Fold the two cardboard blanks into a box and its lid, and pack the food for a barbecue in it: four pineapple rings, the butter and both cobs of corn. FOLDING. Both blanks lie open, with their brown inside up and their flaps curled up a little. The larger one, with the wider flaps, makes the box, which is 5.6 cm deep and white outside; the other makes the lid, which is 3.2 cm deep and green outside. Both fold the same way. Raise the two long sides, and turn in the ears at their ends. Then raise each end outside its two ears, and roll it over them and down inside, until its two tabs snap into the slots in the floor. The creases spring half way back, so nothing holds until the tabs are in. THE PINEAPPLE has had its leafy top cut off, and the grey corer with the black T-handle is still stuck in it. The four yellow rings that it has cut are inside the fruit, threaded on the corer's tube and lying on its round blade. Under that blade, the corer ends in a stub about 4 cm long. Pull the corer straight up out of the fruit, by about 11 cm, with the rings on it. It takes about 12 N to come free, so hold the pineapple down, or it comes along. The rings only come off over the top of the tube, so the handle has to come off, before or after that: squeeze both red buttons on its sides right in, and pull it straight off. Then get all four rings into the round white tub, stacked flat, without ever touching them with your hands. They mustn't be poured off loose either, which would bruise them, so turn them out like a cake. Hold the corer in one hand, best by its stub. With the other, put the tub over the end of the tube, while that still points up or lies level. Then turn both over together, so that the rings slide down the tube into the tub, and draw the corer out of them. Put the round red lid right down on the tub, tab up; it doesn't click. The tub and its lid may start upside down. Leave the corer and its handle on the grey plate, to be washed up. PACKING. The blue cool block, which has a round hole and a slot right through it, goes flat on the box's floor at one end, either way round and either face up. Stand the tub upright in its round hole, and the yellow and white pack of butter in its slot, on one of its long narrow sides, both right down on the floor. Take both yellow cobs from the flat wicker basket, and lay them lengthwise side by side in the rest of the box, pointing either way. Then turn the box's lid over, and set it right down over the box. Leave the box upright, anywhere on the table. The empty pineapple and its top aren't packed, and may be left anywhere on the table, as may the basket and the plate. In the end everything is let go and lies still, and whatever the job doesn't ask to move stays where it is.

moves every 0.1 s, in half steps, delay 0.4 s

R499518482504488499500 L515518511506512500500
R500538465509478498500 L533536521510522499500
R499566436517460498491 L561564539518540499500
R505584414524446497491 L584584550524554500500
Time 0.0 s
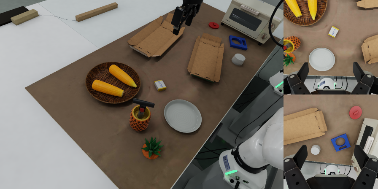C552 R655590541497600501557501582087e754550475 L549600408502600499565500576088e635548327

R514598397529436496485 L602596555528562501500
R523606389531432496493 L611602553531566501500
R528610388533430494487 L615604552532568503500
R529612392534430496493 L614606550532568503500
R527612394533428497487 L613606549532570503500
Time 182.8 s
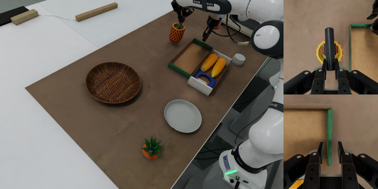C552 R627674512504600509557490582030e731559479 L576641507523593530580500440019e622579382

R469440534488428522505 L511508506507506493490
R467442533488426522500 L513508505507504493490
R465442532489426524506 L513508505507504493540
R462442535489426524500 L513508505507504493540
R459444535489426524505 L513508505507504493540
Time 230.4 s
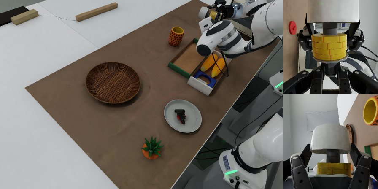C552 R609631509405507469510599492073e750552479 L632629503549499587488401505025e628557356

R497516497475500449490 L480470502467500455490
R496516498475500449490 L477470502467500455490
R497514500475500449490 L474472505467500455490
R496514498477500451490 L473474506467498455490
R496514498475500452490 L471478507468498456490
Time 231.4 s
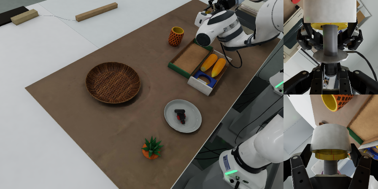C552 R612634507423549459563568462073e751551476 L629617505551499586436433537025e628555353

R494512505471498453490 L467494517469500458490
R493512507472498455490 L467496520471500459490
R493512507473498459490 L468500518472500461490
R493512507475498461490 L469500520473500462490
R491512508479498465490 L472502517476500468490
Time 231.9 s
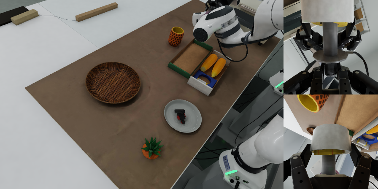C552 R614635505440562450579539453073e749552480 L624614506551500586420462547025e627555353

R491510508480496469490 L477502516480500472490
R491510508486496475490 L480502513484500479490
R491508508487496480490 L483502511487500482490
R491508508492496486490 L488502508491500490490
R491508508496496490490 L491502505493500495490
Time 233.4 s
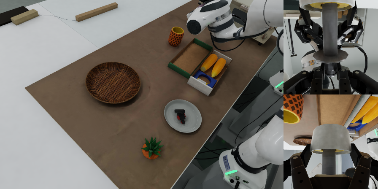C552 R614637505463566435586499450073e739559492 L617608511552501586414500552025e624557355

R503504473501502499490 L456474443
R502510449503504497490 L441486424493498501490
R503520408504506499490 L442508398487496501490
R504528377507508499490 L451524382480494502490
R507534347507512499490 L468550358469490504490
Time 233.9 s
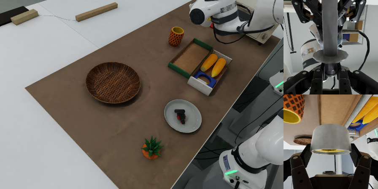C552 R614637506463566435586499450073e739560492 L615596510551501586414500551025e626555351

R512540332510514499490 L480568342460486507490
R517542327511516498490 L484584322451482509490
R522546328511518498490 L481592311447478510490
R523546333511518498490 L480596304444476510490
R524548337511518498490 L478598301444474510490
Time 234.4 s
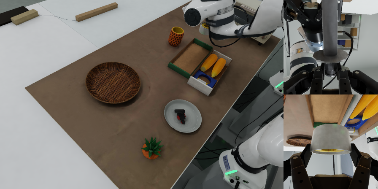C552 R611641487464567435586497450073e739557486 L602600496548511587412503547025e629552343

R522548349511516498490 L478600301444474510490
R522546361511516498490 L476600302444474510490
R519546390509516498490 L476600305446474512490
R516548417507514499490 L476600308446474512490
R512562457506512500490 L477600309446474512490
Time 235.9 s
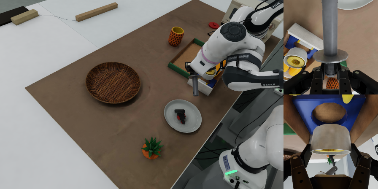C552 R613668428462574445580496440073e734557472 L581651408506591541400507499024e666553312

R502506509505502506490 L506570456488494505490
R504506507504502504490 L507552472493496504490
R507508507 L508536482
R507506505 L506520486
R506502503 L506512489
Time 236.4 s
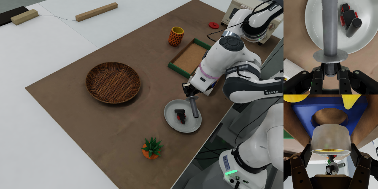C552 R612671428461574445579497439073e732558473 L578667385499598518401501488024e671554316

R504500502 L506510489
L506510489
L505510487
R501496501 L505506490
R501496501 L503502492
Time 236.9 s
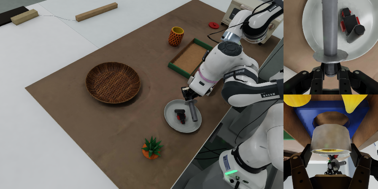C552 R613672429459574447579499439073e732558473 L578671383498599516401500487024e670554317

R501496501 L502498496
hold
hold
hold
hold
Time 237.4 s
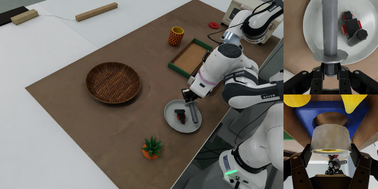C552 R613672429459574447579499439073e732558473 L578673382498599515401500486024e670554317

hold
hold
hold
R501504499 L501522501
R501506499 L501542504
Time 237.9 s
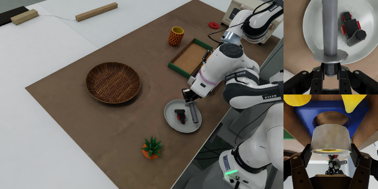C552 R613672429459574447579500439073e732557472 L578673382497599515401499486024e671554317

R500510497 L500556506
R500512497 L501562510
R497514497 L504556513
R496518496501500499490 L504548516504500496490
R494522497 L504534516504500496490
R493528495504500499490 L504520516504502496490
R492532494503500500490 L505510514504502496490
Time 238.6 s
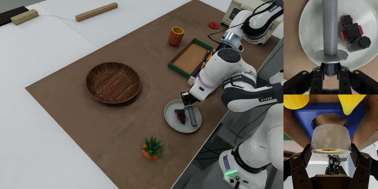C552 R614673429460575447579499439073e732557472 L578679381496599513401497486024e668553319

R490536493501498501490 L504502516506502497490
R489534494496498504490 L502500514506502497522
R486532494493498507490 L502500514506502497522
R486530497490498509490 L502500514506502497522
R489530500488498511490 L502500514506502497514e498500510
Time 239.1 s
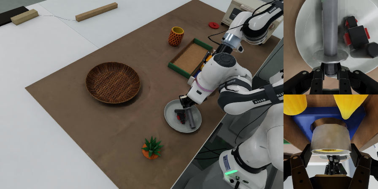C552 R614675429460575448579499438073e732558473 L578683381497599513401499485024e662551321

R492532500488498511490 L502480514506502497500e520506501
R494538500487498509490 L501460513
R496534498490498507490 L497428506
R494528497493498504490 L497404500
R492514494 L497394494
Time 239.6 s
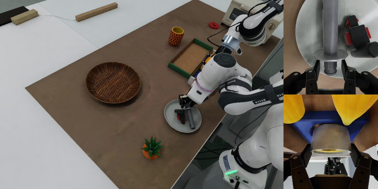C552 R614677429457572445578499438073e730559475 L578683381497599514401499485046e662551321

R490504493 L498396489
R488502492 L498414483
R489502494 L498434483
R489502497 L498460483
R489502497 L498478483494498497500
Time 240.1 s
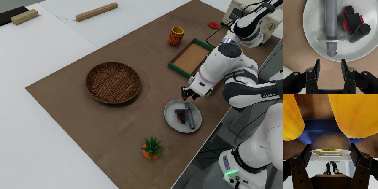C552 R615680430455567442578499438073e728561478 L579671385498599517401500487046e671554319

R489502497 L498490483494498497500
R489502497 L496494484494498497500
R489504497 L496494484494496497500
R490504498 L496494484494496497500
R494504500 L496494490
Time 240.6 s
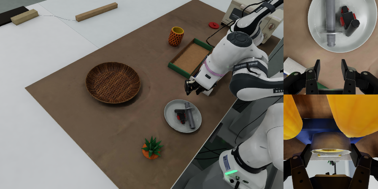C552 R615680429455567441579499438073e728561478 L579662384496598517401499488046e679558316

R497502500 L497494494
hold
hold
hold
hold
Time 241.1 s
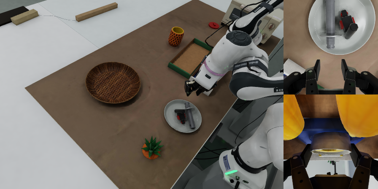C552 R613681429454566440579499439073e727562479 L578661383497599515401499486046e679558316

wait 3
R503500500500500500514
R503500500500500500511
R503500500500500500511
R503500500500500500506
R505476506
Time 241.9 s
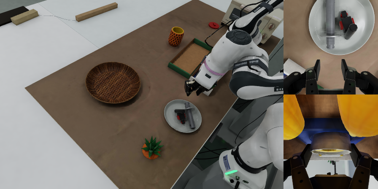C552 R613681429454566440579499439073e726562480 L578661382497599515401500486046e679558316

R509452510
R515418519
R523388522
R535394536503498494500
R548412546509496492500
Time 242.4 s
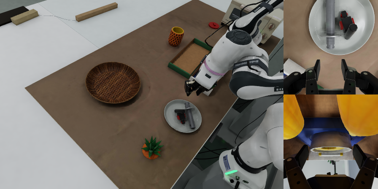C552 R613680429454566440579499439083e727561479 L578661382497599515401500486046e679558316

R561448566516492488500
R567476585520490487500
R574496616529488484492
R579506639533486483492
R584508659539484480487
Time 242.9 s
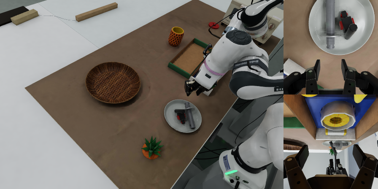C552 R612664434453565440579502439083e737555474 L578661382497599515401500486046e679558316

R589506668541482479495
R590504672542482478490
R592502674542482478495
R590502672543482479490
R589500671543482479495
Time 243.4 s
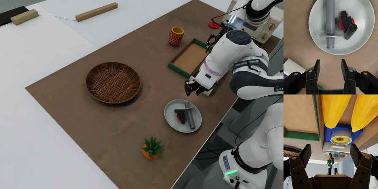C552 R621663457462578451585509448073e745552472 L578661382497599515401500486046e679558316

R585500669543482479491
R583498671543480479495
R582498672542480481491
R580498673542480481495
R580498673542478481490
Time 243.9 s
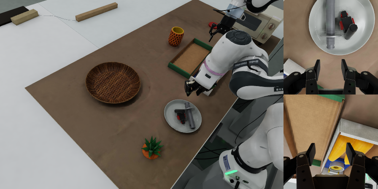C552 R634666491475592471592513462060e749551473 L578661382498599515401500486046e679558316

R579498675542478481495
R574500676542478481490
R569502679543478482495
R566506681543478482490
R564508680542478483495
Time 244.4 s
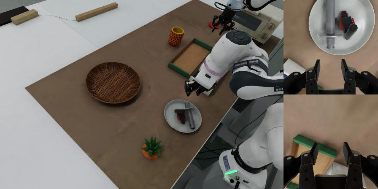C552 R647667524486599496597513478048e751551476 L578661382498599515401500486046e679558316

R560510672540478485492
R558508667539480486500
R548518638532484487494
R538526612527488488500
R524544576517492492500
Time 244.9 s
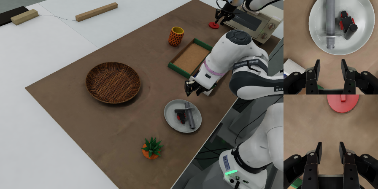C552 R660667557495597523600507494036e751552481 L578661382498599515401500486046e679558316

R513558550512496495500
R506562530507500496500
R503562521506502497500
R502542517
R501522516
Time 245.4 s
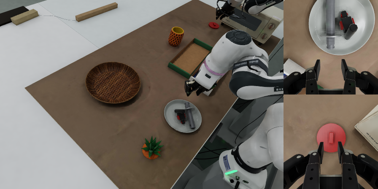C552 R668672578497592539600501505030e750554489 L578661382498599515401500486046e679558316

R502504514
R502494514506502497500
R504494513506502497500
R505494512506502497500
R507496510
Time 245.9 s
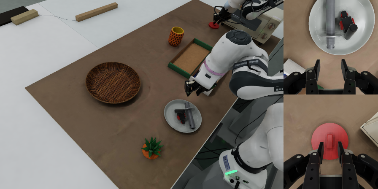C552 R668682579497592539600501505030e747557495 L578661382498599515401500486046e679558316

R505498506
R503498503
R503500500
hold
hold
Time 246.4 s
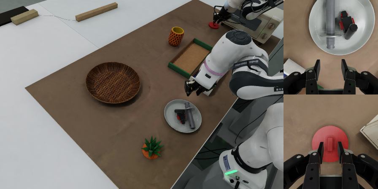C552 R668681581498591541600500505030e747558495 L578661382498599515401500486046e679558316

hold
hold
hold
hold
hold
R499510499
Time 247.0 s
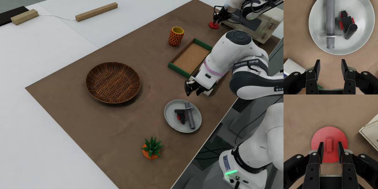C552 R668681581498591542600500505030e747558495 L578661382498599515401500486046e679558316

R499520499
R499530499
R499538499
R497530500
R493520501
R491508502
R491502502
R493502501500498506470
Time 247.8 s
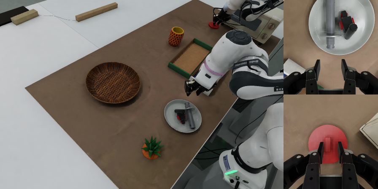C552 R669685580500591542600498504030e746558496 L578661382497599515401500486046e679558316

R493502501498498504470
R493502501498498504471
R493502501498498504485
R494502500498498504488
R494502500498498504488
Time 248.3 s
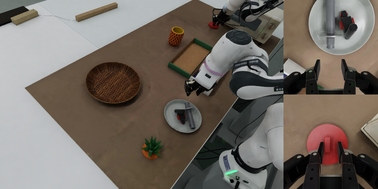C552 R669686581500591542600498504022e745559497 L578661382497599515401500486046e679558316

R494502500500498503488
R496504498
R499502499
R499504499
R500504497
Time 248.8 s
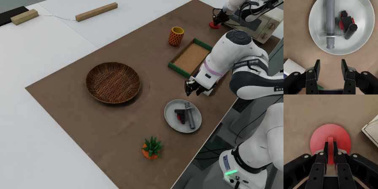C552 R669685581500591542600498504011e745559497 L578661382497599515401500486046e679558316

R500504497
R500504497
R500504497
R500504497
R500504497
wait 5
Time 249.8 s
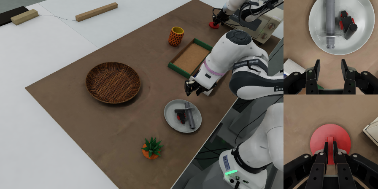C552 R668685581499591542600499505011e745559497 L578661382497599515401500486046e679558316

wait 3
R501478499
R501452499
R500414497
R500374497
R498360483503494500490
R500364467503488500490
R497394440503476500490
R497424416503468500490
R488450386503454503490
R479464365503444506490
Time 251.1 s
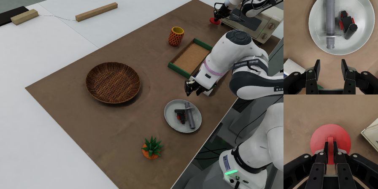C552 R665674580495591541600501508011e748556492 L578661382497599515401500486046e679558316

R474472350504436507490
R473472343507432507490
R472472342507432507490
R471470344508432509490
R470470346508430509490
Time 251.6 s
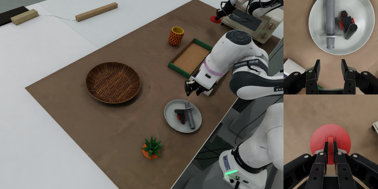C552 R658666564481591538594505535011e753551480 L578661382497599515401500486046e679558316

R468472350508430509490
R468474353508430509490
R465474353509430510490
R463476353508428512490
R460476352508428512490
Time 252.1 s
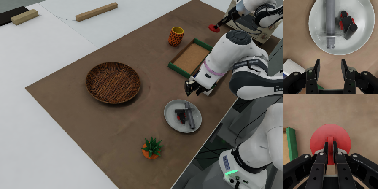C552 R648665533461588525568509573011e758549470 L578661382497599515401500486046e679558316

R457476352505428512490
R454476352505428512490
R449474349504426513490
R443474349502426514490
R436476347500426511490
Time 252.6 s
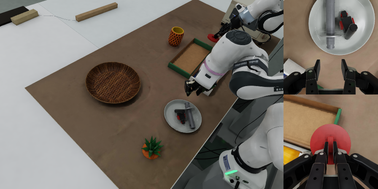C552 R639665504448585507527509596011e760548467 L578661382497599515401500486046e679558316

R432478346500426511490
R427480347500426511490
R426480345498426513490
R426480345498426513490
R426480342498426513490
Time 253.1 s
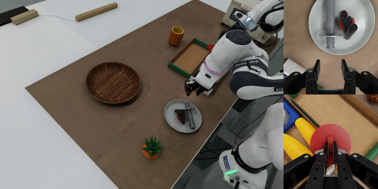C552 R632664476445582485481506598011e758549467 L578661382498599515401500486046e679558316

R430482355498432513490
R435486367497440511490
R446500400495456510490
R458512427494470508490
R469522455493482507490
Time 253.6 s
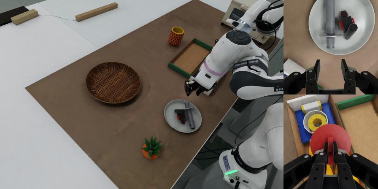C552 R623664448455581462438502579011e749551463 L578661382498599515401500486046e679558316

R476528471493490504490e460518480
R480512478493494504490e474512483
R480494481493496504490
R481476479491496505490
R482468481491496505490
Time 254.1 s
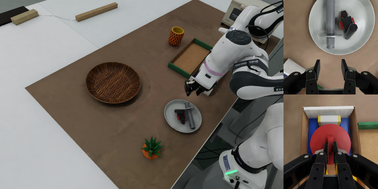C552 R617670435462580454422499563011e739554460 L578661382498599515401500486046e679558316

R485466484491496505490
R487468482490496504490
R489472485493498504490
R496480490494498503490
R500488494
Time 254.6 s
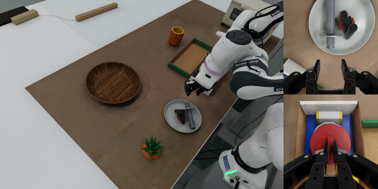C552 R616674434463580454421499562011e735556458 L578661382498599515401500486046e679558316

R506494497
R506496500
R504498502
R504500502
R506502503
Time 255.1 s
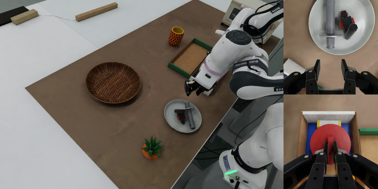C552 R614671432462578450420500560011e735556458 L578661382498599515401500486046e679558316

R506502503
R507502502
R504502502
hold
hold
hold
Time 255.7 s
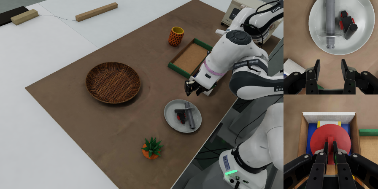C552 R614670432462578450420500560011e735556458 L578661382498599515401500486046e679558316

hold
R501502501
R503506503501502501490
R503512503
R501514504
R499516501
R496516501
R492518500
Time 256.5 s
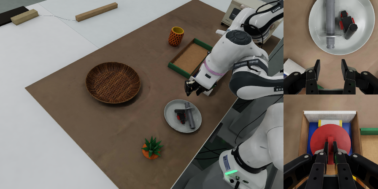C552 R615671432462578450420500560011e736555458 L578661382498599515401500486046e679558316

R487520498
R483518494
R481518491
R477518486507502499490
R472518485510502496490
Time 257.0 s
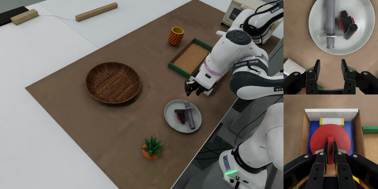C552 R616672432462577449420500560011e736555458 L578661382498599515401500486046e679558316

R472520487516502491490
R471522489523504487490
R472524490528504483490
R472526490529506481490
R475528493529506481490
